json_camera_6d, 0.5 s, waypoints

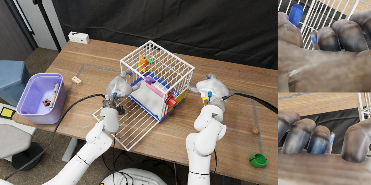R 280 -33 874, -28 -5 96, -88 42 -24, 84, tips -56 -123 218, -63 -225 219, -19 -163 137, 1 -168 131, 22 -172 125. L -24 -57 929, 71 -14 69, -54 -73 41, 53, tips -47 132 216, -48 205 218, -11 152 137, 10 155 132, 31 158 127. Camera 880, 0 -60 -80
{"right": {"position": [0.280, -0.033, 0.874], "rotation": [0.391, 0.906, 0.163, -0.876, 0.421, -0.236], "gripper": 0.084, "thumb": [-0.056, -0.123, 0.218], "index": [-0.063, -0.225, 0.219], "middle": [-0.019, -0.163, 0.137], "ring": [0.001, -0.168, 0.131], "little": [0.022, -0.172, 0.125]}, "left": {"position": [-0.024, -0.057, 0.929], "rotation": [-0.448, 0.665, 0.597, -0.543, -0.734, 0.409], "gripper": 0.053, "thumb": [-0.047, 0.132, 0.216], "index": [-0.048, 0.205, 0.218], "middle": [-0.011, 0.152, 0.137], "ring": [0.010, 0.155, 0.132], "little": [0.031, 0.158, 0.127]}}

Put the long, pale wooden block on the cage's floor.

{"right": {"position": [0.298, 0.010, 0.959], "rotation": [0.322, 0.929, 0.181, -0.912, 0.356, -0.204], "gripper": 0.089, "thumb": [-0.057, -0.122, 0.218], "index": [-0.064, -0.226, 0.219], "middle": [-0.019, -0.163, 0.137], "ring": [0.001, -0.168, 0.131], "little": [0.022, -0.172, 0.125]}, "left": {"position": [-0.081, -0.014, 0.938], "rotation": [-0.822, 0.361, 0.441, -0.280, -0.930, 0.239], "gripper": 0.055, "thumb": [-0.047, 0.132, 0.216], "index": [-0.048, 0.205, 0.218], "middle": [-0.011, 0.152, 0.137], "ring": [0.010, 0.155, 0.132], "little": [0.031, 0.158, 0.127]}}
